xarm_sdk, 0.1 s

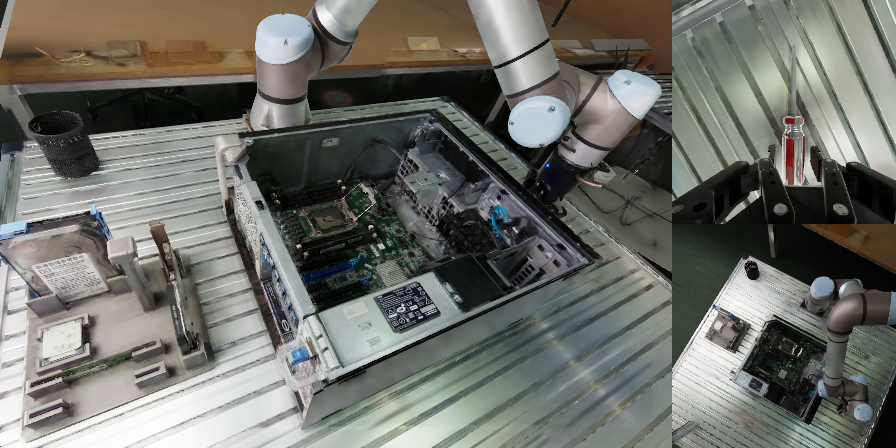R 462 413 19, 0 0 -100, 89 -45 0, 42. Camera 721 -275 515, -55 39 -73, 43 89 16
arm.set_servo_cartesian([461.9, 412.9, 19.4, 180.0, 0.3, 63.1])
arm.set_gripper_position(406)

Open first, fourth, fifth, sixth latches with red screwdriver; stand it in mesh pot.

arm.set_servo_cartesian([462.4, 413.2, 17.4, 179.9, 0.2, 63.0])
